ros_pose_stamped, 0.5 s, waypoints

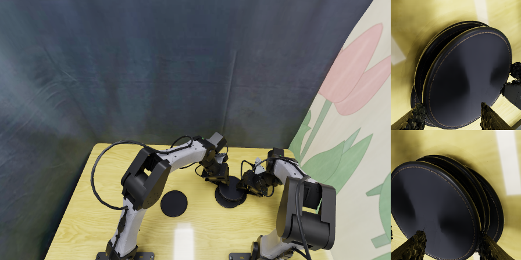R 260 -209 51, 15 49 -86, -26 -82 -51, 47. L 282 -126 59, -16 -47 -87, -25 -83 50, 47. Camera -116 -5 816, 68 -1 -74, 0 -100 1
right_pose: {position: {x: 0.2601, y: -0.2092, z: 0.0508}, orientation: {x: -0.953, y: 0.146, z: -0.038, w: 0.262}}
right_gripper: {position: 0.0467}
left_pose: {position: {x: 0.2824, y: -0.1262, z: 0.0590}, orientation: {x: 0.956, y: -0.142, z: -0.045, w: 0.253}}
left_gripper: {position: 0.0471}

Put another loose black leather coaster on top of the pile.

right_pose: {position: {x: 0.2606, y: -0.2078, z: 0.0564}, orientation: {x: -0.952, y: 0.145, z: -0.040, w: 0.266}}
right_gripper: {position: 0.0641}
left_pose: {position: {x: 0.2847, y: -0.1262, z: 0.0609}, orientation: {x: 0.955, y: -0.138, z: -0.047, w: 0.258}}
left_gripper: {position: 0.0644}
